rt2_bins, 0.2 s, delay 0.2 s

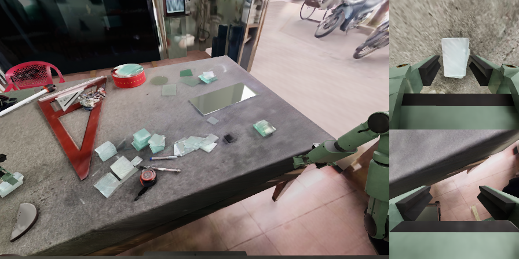R 496 -458 83, 26 0 -97, -2 -100 0, 75. L 467 784 37, -1 1 -100, -37 -93 -1, 53. Base. Camera 106 0 679, 71 0 -70, 0 -100 0

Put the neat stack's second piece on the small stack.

0 128 128 128 128 128 128 0 133 117 153 128 127 127 71 128 128 128
